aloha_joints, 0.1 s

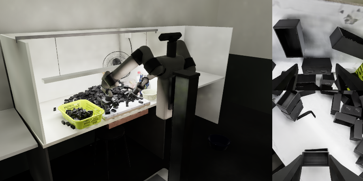R joints -52 31 -81 -82 59 20 1, 472 -26 53, 39 47 -79, 77 -64 1, 41. L joints -41 33 -53 -74 -75 -42 -48, 498 175 22, 20 4 -98, -15 99 1, 58. Camera -848 990 753, 72 -60 -34, -64 -77 0
[-0.715, 0.579, -0.920, -1.287, -1.311, -0.729, -0.831, 0.64, -0.906, 0.536, -1.418, -1.433, 1.029, 0.347, 0.020, 0.46]

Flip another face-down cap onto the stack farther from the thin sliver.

[-0.707, 0.577, -0.921, -1.284, -1.319, -0.714, -0.825, 0.65, -0.902, 0.534, -1.412, -1.423, 1.026, 0.340, 0.005, 0.40]
